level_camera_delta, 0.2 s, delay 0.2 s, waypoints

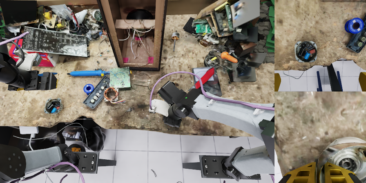R 85 700 186, -22 97 5, 31 2 95, 6. L -397 517 270, 2 97 22, 100 -2 -1, 93. Camera 726, -6 91 41, 100 7 0

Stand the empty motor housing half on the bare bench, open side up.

R488489500503497506494 L500499501500500499500
